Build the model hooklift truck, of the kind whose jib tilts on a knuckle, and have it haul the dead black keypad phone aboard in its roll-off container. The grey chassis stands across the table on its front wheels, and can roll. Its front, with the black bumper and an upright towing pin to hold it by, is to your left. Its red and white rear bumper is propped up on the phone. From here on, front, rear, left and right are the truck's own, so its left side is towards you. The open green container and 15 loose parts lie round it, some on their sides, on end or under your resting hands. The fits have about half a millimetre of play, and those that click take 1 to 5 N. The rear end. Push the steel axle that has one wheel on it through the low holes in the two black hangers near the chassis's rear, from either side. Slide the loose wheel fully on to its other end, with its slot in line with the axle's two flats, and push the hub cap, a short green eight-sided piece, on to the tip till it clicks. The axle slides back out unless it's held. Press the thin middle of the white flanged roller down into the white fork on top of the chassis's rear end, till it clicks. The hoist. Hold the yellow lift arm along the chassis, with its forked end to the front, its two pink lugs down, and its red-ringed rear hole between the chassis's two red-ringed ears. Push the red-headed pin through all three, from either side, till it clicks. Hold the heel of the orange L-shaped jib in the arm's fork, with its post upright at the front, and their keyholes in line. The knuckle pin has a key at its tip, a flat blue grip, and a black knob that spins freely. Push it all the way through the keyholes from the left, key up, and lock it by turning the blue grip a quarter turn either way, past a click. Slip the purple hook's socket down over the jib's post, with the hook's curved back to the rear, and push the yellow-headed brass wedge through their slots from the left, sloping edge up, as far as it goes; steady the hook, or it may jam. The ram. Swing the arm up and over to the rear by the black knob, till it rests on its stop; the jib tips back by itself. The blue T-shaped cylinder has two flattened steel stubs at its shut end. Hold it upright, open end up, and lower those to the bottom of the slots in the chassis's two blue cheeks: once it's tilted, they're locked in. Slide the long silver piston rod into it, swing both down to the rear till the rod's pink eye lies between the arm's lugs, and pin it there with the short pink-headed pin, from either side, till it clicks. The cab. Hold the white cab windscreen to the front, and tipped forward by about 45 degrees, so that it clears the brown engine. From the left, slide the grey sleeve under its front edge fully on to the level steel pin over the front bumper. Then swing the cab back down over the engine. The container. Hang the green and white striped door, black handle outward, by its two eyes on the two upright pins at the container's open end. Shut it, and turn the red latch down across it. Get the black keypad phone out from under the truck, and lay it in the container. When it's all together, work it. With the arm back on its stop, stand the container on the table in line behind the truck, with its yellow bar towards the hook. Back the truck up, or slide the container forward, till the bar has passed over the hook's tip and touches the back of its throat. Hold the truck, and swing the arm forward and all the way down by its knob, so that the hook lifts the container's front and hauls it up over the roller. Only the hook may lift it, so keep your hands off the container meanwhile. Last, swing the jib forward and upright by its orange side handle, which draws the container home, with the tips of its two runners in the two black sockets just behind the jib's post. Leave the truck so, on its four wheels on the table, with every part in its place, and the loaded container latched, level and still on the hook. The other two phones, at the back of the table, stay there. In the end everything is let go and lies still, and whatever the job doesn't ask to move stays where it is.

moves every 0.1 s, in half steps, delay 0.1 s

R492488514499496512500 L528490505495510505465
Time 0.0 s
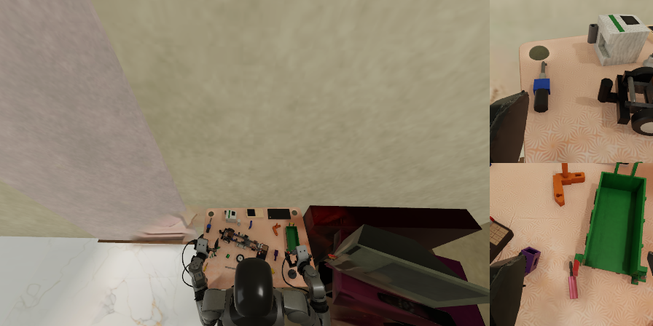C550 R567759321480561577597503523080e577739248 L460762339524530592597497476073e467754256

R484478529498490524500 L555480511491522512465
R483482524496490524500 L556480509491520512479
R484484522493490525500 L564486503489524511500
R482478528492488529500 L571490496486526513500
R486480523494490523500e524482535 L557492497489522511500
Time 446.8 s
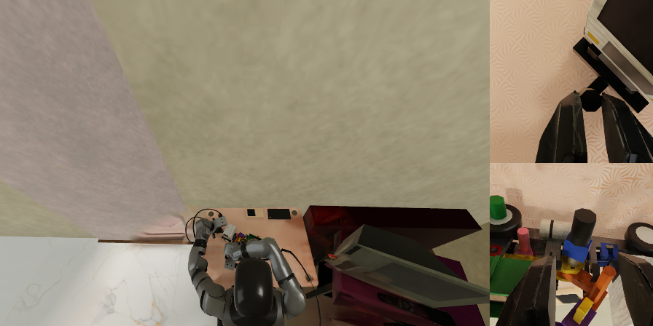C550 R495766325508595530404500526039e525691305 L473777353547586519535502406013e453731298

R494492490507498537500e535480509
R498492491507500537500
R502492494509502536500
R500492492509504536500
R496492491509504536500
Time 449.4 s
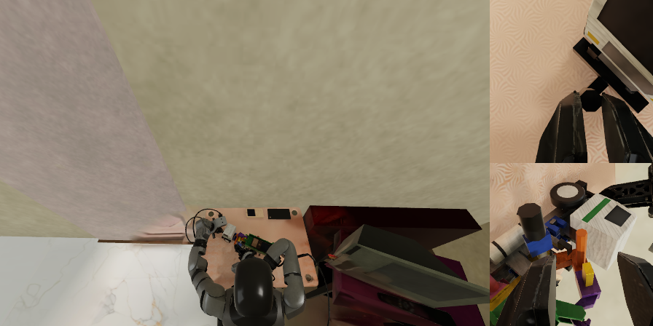C550 R495760325451560563441423527039e546713311 L473777353547586519535502406013e453731298

R494508509502500501479
R488516515504500499479
R487520519506500500488
R489518518
R494512513
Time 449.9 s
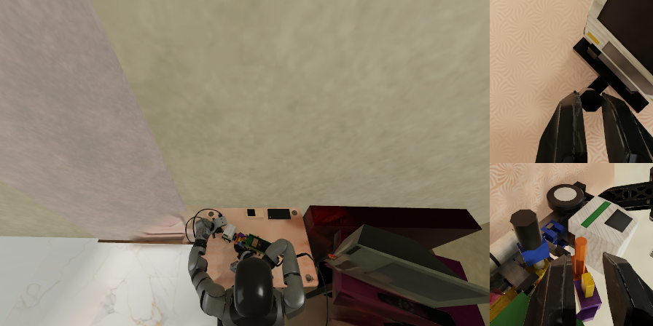C550 R493763328450558565442422525020e544713310 L473777353547586519535502406013e453731298

R494510509
R492510508
R491512512
R492510512
R492508512
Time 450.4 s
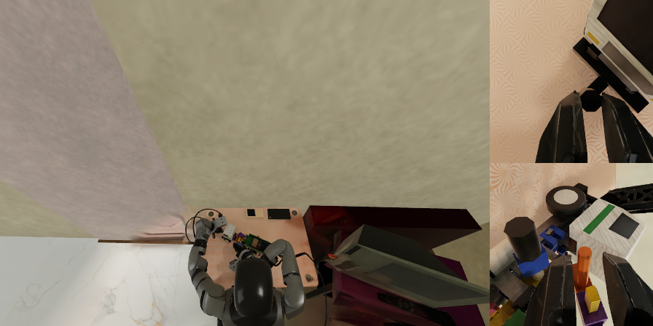C550 R491765330450558564442422525020e543713310 L473777353547586519535502406013e453731298

R496504507e487492501
R497502503e487492501
R504506501
R504506501
R504504501
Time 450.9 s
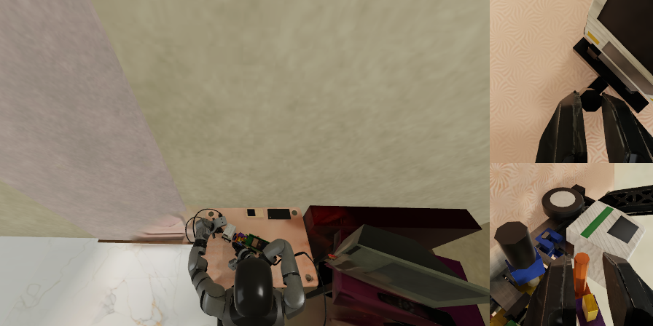C550 R491765331449557564442422524020e542713310 L473777353547586519535502406013e453731298

R504504501
hold
hold
hold
hold
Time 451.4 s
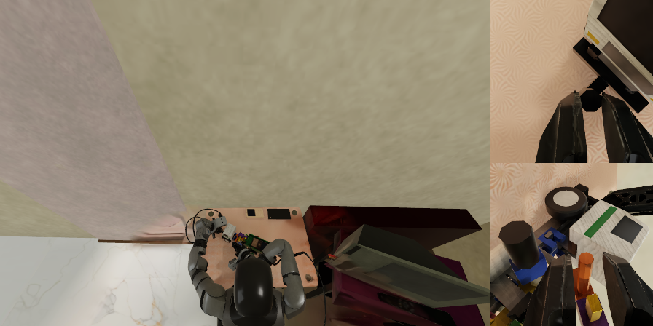C550 R491765331450558564442422524020e542713310 L473777353547586519535502406013e453731298

R500500500502500499489
R500500500502500499489
R500500500500500500494
R502500501
hold
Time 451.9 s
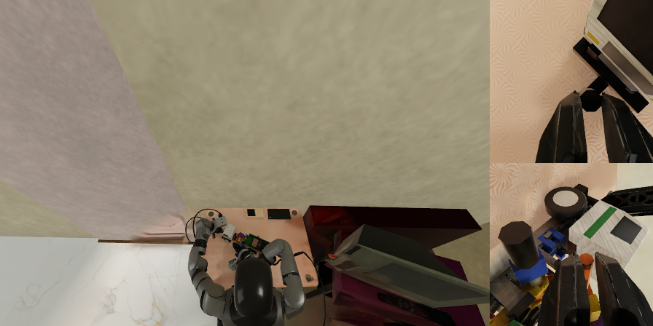C550 R491765331450557565442422524009e541712310 L473777353547586519535502406013e453731298

hold
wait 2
R498502501494500490500
R493504502491502481500
R493508502488502474500
R493508502486504474500
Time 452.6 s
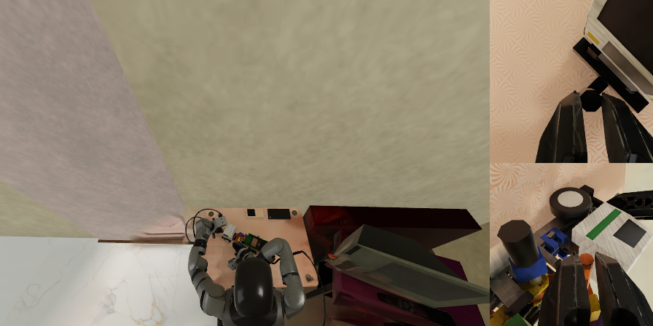C550 R490766331456565562434430527009e538709310 L473777353547586519535502406013e453731298

R493510504486504474500
R495510505486504474500
R495512505486502474500
R497512505487502472500
R497512505487502472500
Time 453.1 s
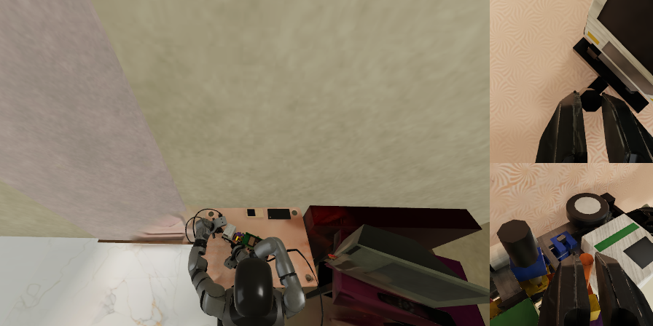C550 R489768331472579555421448534009e530702309 L473777353547586519535502406013e453731298

R497512505487504472500
R497512505486504474500
R497512505486504474500
R499510504489502478500
R499510504491502479500
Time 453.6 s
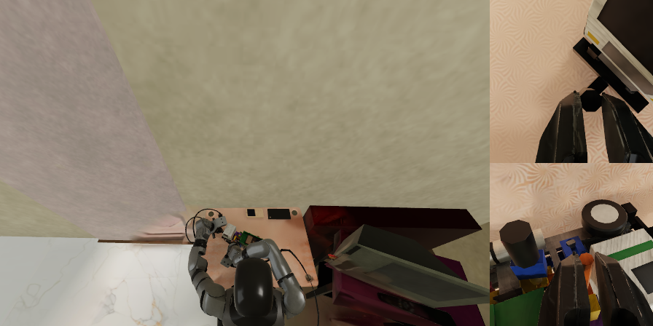C550 R488770332491588547413470539009e523698305 L473777353547586519535502406013e453731298

R499508504493500481500
R498506506493500481500
R496504507494500490500
R494500509
R492498508502498501500
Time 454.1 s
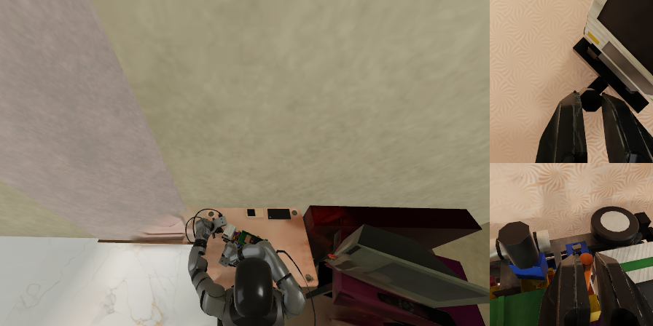C550 R488771332500590543411480541009e520699303 L473777353547586519535502406013e453731298

R489496510506496502500
R489496510505496503500
R492496508
R497498505502498501500
R501502502500500500500
